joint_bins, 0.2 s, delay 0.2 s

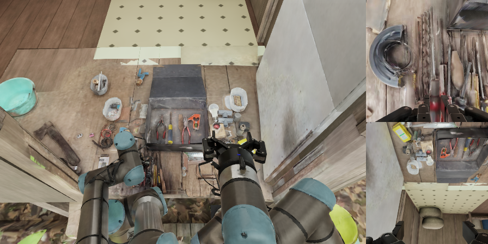R joints 129 -150 112 -102 -128 24, 146 -164 566, 86 -10 -50, 9 100 -5, 87. L joints -70 -58 -154 -58 90 -160, 239 188 52, -1 0 -100, 1 -100 0, 20. Camera -145 -39 1086, 54 1 -84, 0 -100 -1

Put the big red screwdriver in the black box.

128 128 128 128 128 128 254 102 105 148 130 128 102 0
